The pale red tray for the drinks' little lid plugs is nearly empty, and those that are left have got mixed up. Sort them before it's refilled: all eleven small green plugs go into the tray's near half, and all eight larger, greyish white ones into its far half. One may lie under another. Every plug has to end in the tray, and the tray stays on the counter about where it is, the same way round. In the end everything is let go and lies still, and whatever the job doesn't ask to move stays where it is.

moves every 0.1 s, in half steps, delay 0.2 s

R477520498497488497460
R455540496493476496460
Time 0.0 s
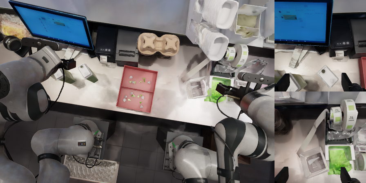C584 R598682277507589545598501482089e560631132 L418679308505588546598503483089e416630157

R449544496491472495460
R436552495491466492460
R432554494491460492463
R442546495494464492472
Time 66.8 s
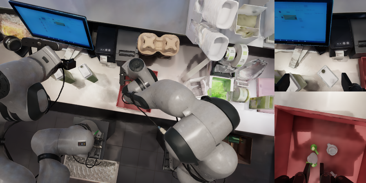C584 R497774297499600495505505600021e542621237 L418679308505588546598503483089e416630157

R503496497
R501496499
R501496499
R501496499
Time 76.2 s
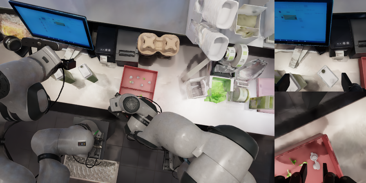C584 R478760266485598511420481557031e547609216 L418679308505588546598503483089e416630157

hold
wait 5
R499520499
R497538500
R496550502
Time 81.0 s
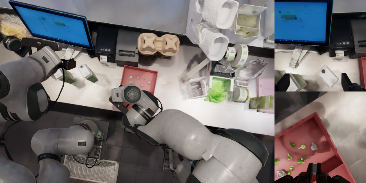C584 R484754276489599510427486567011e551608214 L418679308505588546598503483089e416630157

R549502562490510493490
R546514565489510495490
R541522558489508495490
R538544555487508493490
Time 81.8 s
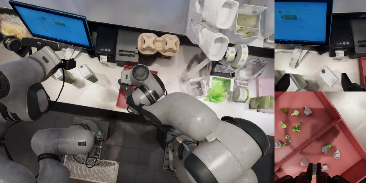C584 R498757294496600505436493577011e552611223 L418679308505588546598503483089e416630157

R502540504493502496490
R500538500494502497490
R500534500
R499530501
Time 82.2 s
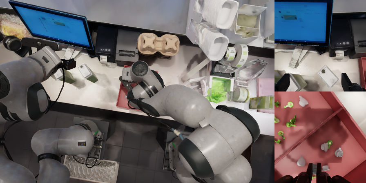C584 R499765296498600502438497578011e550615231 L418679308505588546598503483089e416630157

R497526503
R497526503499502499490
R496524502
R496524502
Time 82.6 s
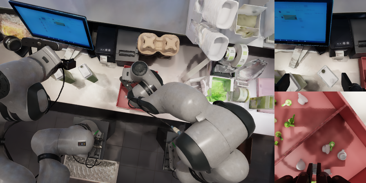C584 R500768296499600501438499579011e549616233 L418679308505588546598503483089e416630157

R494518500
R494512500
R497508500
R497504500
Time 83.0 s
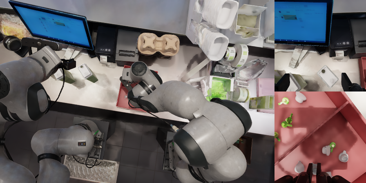C584 R500771297499600500439499579011e548618235 L418679308505588546598503483089e416630157

hold
hold
hold
hold
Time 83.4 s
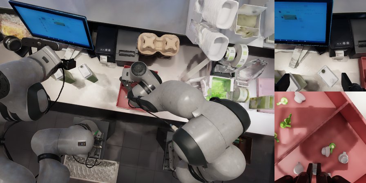C584 R499771297499600500439499579011e548618236 L418679308505588546598503483089e416630157

hold
R500500500500502500514
R500498500500502500511
R500482500500500500511
R500464500
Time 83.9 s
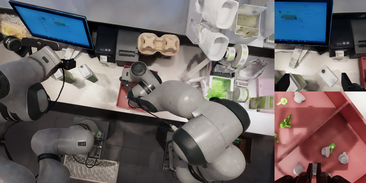C584 R499772297499600500439499579015e547618236 L418679308505588546598503483089e416630157

R493454499497512500500
R487446496496524499500
R483450492493536499500
R480458489490544499500
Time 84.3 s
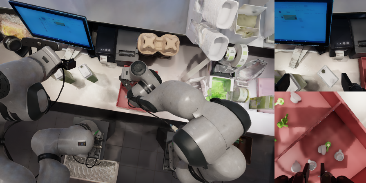C584 R499769298499600502441498581023e548618235 L418679308505588546598503483089e416630157

R478466488489548500500
R478474488489550500500
R480476489489550500500
R480478489489552498500
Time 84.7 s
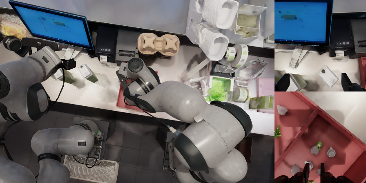C584 R495765299499600500459499591023e547617233 L418679308505588546598503483089e416630157

R479480491489552498500
R477484492487552499500
R477486492489548500500
R480490492489544500500
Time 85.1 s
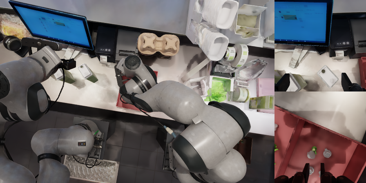C584 R492762300499600498484502599023e546617232 L418679308505588546598503483089e416630157

R483494492489538500500
R481494491487536499500
R481494491487536499500
R481494491489534500500
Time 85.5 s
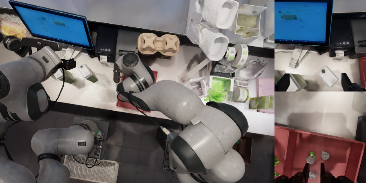C584 R489761300498600496506504600023e545617232 L418679308505588546598503483089e416630157

R487496490492524500500
R491496489492514500500
R495498487492508500500
R498496487492504500500
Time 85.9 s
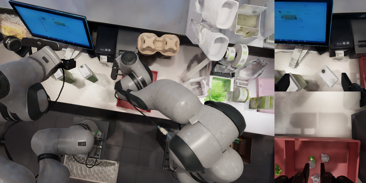C584 R487761301497600495520505598023e544618233 L418679308505588546598503483089e416630157

R498496487492502500500
R498496487492502500500
R498496490
R498498493
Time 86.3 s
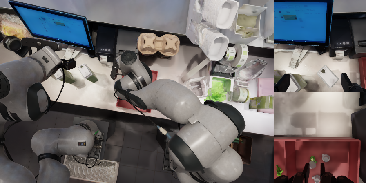C584 R487761300497600493523507597023e544618233 L418679308505588546598503483089e416630157

R498500496
hold
hold
hold
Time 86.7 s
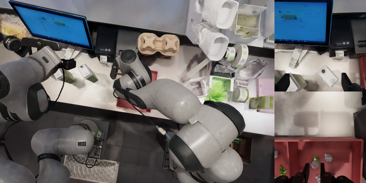C584 R486760299497600491523509597023e544618233 L418679308505588546598503483089e416630157

hold
R497518500501498499494
R493534499501496499494
R492546500
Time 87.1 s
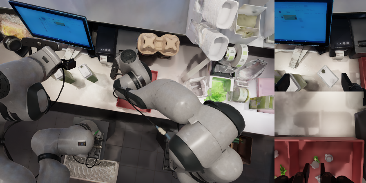C584 R486760299497600491522509597021e543618233 L418679308505588546598503483089e416630157

R492550503501496499500
R493546507504496498500
R496540510506496500500
R499532513507496498500
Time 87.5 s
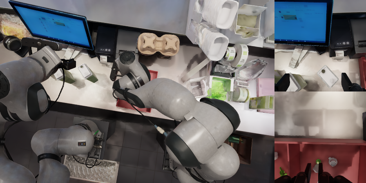C584 R486766297498599489521511597017e542620235 L418679308505588546598503483089e416630157

R500526514507496498500
R502524513508498500500
R502518513508498500500
R502518513508498500500
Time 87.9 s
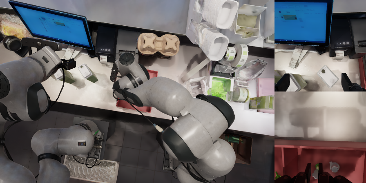C584 R485770297498599488520512597017e540623238 L418679308505588546598503483089e416630157

R502518510507498498500
R502514510507498498500
R500510511507498498500
R499506513508498500500
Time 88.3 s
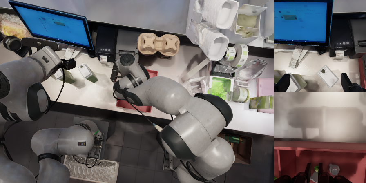C584 R486773297498599488520512597017e540624239 L418679308505588546598503483089e416630157

R500504514508498500500
R502504513508498500500
R503504511507498498500
R502504507
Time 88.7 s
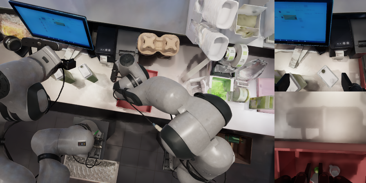C584 R485773297498599489520511597017e539624239 L418679308505588546598503483089e416630157

hold
hold
hold
hold
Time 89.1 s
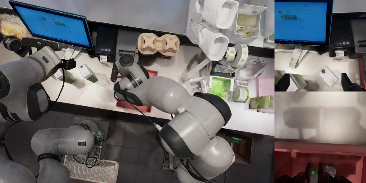C584 R485774298499600491519509598017e539624240 L418679308505588546598503483089e416630157

hold
R504498498
R503498497
hold
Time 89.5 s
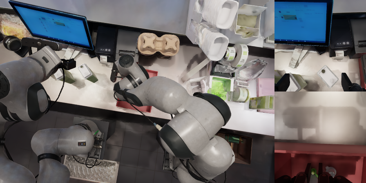C584 R485774298499600491520509598017e539624240 L418679308505588546598503483089e416630157

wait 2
R500500497500500500483
R496502499501500501483
R496502499501500501486
hold
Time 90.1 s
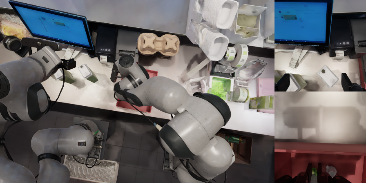C584 R485774298499600491520509598009e539624240 L418679308505588546598503483089e416630157

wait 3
R500464500
R500428503
R514400491
R529382475501500499496
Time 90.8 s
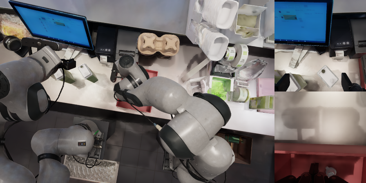C584 R485773299498600493520508598004e540624239 L418679308505588546598503483089e416630157

R549396448
R564418429
R563444427
R567462423499502499496
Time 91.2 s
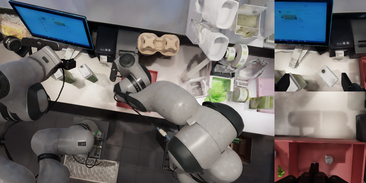C584 R487760297498600496519505598004e544617231 L418679308505588546598503483089e416630157

R567472420
R556478432
R556482432501502501496
R557486430
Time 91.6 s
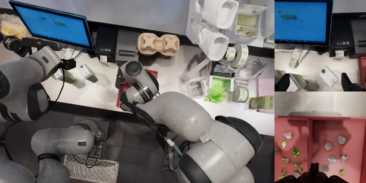C584 R496756287500600495519504598004e549610221 L418679308505588546598503483089e416630157

R552490439503502503496
R555496436
R556502435504502504496
R549502445504502504496
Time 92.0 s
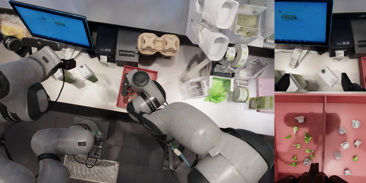C584 R504756277501600496519503598004e554607214 L418679308505588546598503483089e416630157

R544520451
R538530459
R532538467503502503496
R521526481
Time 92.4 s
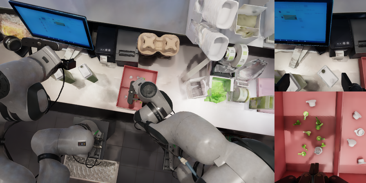C584 R512760268501600499519501598004e556605209 L418679308505588546598503483089e416630157

R510528495
R502530507
R499534513
R499536513
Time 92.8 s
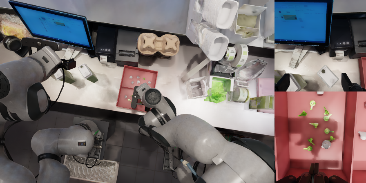C584 R515765264500600500519500598004e556606210 L418679308505588546598503483089e416630157

R499532513
R499528516
R498524517
R499522518
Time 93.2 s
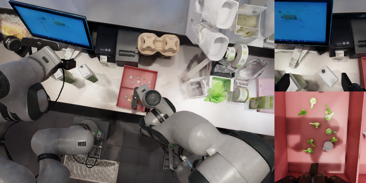C584 R515769263500600500519500598004e554607214 L418679308505588546598503483089e416630157

R498522520
R496518521
R496512521
R495508523
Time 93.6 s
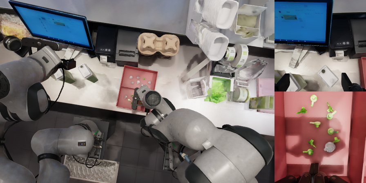C584 R515771263500600500519500598004e552608217 L418679308505588546598503483089e416630157

R495504523
R495502523
R496502521
R496502519
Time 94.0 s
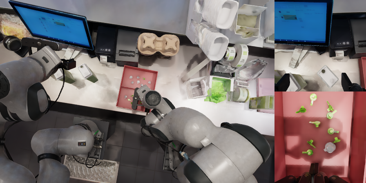C584 R515772263500600500519500598004e552609219 L418679308505588546598503483089e416630157

R500504511
R503504506
hold
hold
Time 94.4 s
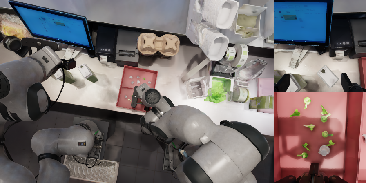C584 R514773266499600500520500598004e551609220 L418679308505588546598503483089e416630157

R501498496
R501496496
R500496497
R500496497
R499496499
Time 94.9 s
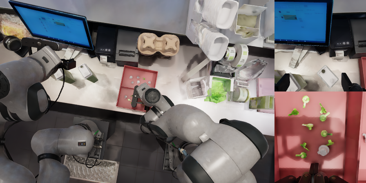C584 R515773266500600499520501598004e551610221 L418679308505588546598503483089e416630157

R499496499
R499496499
R499494499503500500528
R500494500503500500528
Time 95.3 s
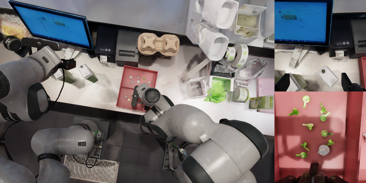C584 R514773265500600499520501598004e551610221 L418679308505588546598503483089e416630157

R501476499503500500525
R501462499500502500516
R473444502500502500507
R445432506
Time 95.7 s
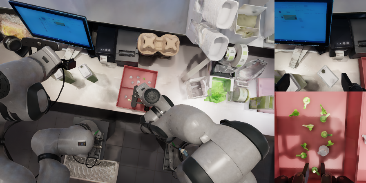C584 R514772266500600500519500598027e552609219 L418679308505588546598503483089e416630157

R420442512
R406458516
R413476511
R408492510
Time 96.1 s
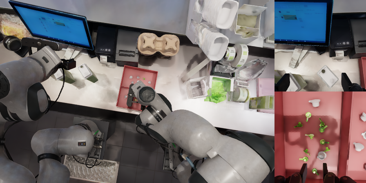C584 R507763268501600501518499598031e554607213 L418679308505588546598503483089e416630157

R410502511
R413510511
R432516508
R442520506
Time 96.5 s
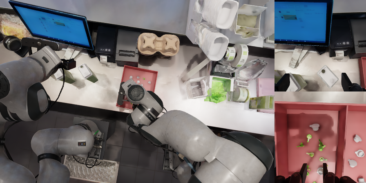C584 R496758270500600502518498598031e552607213 L418679308505588546598503483089e416630157

R449520507
R452520507
R455518504
R459518503
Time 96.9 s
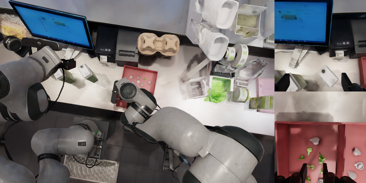C584 R488758271500600501519499598031e549609216 L418679308505588546598503483089e416630157

R463518501
R466518501
R469518501
R469518501
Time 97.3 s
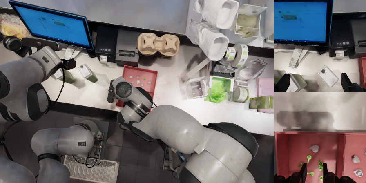C584 R484759272500600501519499598031e547610218 L418679308505588546598503483089e416630157

R473518499
R479518496
R484518496
R487516496
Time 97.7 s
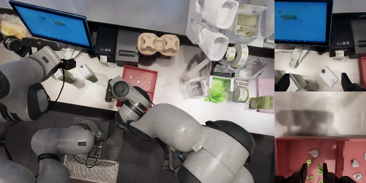C584 R481759273500600501519499598031e546611219 L418679308505588546598503483089e416630157

R489516495
R489516495
R490514496
R493512499
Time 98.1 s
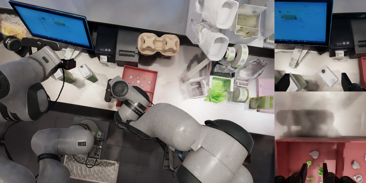C584 R480759273500600501519499598031e545611219 L418679308505588546598503483089e416630157

R496506502
hold
hold
R503498503
